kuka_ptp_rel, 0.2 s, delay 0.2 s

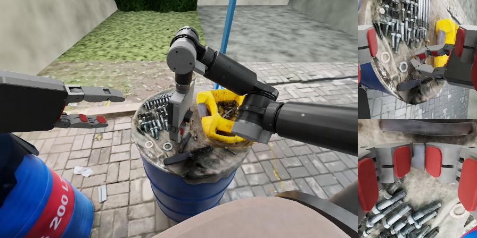R joints -26 105 -138 65 40 -113 14, 458 -195 13, 5 5 -100, -67 74 1, 18. L joints -148 -95 121 -98 -51 92 -67, 516 22 217, 30 -74 -61, -11 -66 74, 106. Torso joints 35. Base. Head -24 47. Camera 72 -33 572, 63 -27 -72, -41 -91 -1

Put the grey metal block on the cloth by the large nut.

R: PTP_REL {A1 -0.33, A2 -0.06, A3 -0.13, A4 0.31, A5 -0.12, A6 0.07, A7 0.13}
R: GRIP(17.4)
